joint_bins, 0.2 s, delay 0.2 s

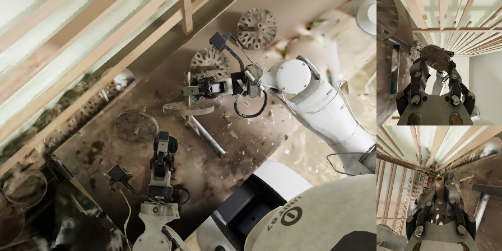R joints -88 -81 88 -114 -12 3 53, 435 -60 204, 61 79 -10, 27 -32 -91, 15. L joints 104 -94 -89 -121 3 8 -48, 383 57 206, 68 -73 -3, 2 -2 100, 45. Camera 255 58 849, 17 -10 -98, -68 -73 -5

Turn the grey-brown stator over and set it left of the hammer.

129 122 129 131 134 138 128 0 127 126 130 130 128 125 129 97
